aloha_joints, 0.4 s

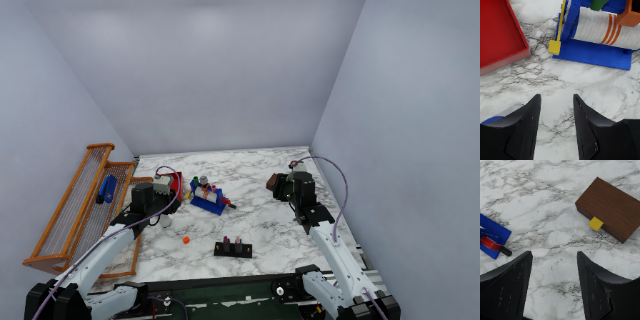R joints 7 54 48 -18 -3 14, 323 -248 218, 88 16 -45, 5 -97 -25, 51. L joints -14 69 47 -14 8 -2, 336 198 146, 75 -32 -58, -32 -94 11, 35. Camera -111 -68 879, 67 -4 -74, -8 -100 -2
[-0.247, 1.211, 0.817, -0.237, 0.141, -0.028, 0.42, 0.116, 0.949, 0.832, -0.317, -0.049, 0.246, 0.60]

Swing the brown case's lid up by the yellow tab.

[-0.261, 1.520, 1.076, -0.405, 0.150, 0.168, 0.40, 0.227, 1.054, 0.856, -0.309, 0.135, -0.093, 0.59]
